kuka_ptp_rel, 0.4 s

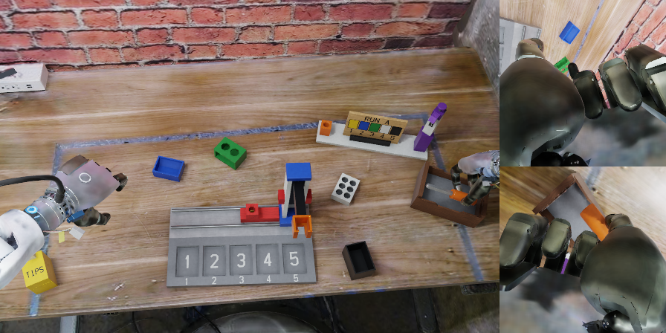R joints -58 -88 -5 -93 -4 4 47, 480 -492 138, -26 11 -96, -95 17 27, 20, tips 2 -146 243, 2 -174 245, 12 -136 156, 36 -137 149, 50 -146 133. L joints 93 72 -42 -130 26 -16 -34, 461 269 281, 25 8 -96, 90 -39 21, 47, tips -45 143 231, -43 200 228, -16 150 130, 6 152 125, 21 164 111. Camera 27 31 1134, 50 -4 -87, -8 -100 0

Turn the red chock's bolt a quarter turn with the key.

R: PTP_REL {A1 16.17, A2 11.13, A3 -2.50, A4 9.48, A5 12.25, A6 4.93, A7 25.17}
R: GRIP(3.5)
L: PTP_REL {A1 -4.64, A2 -0.20, A3 3.80, A4 0.79, A5 -4.29, A6 -2.82, A7 -0.14}
L: GRIP(49.8)
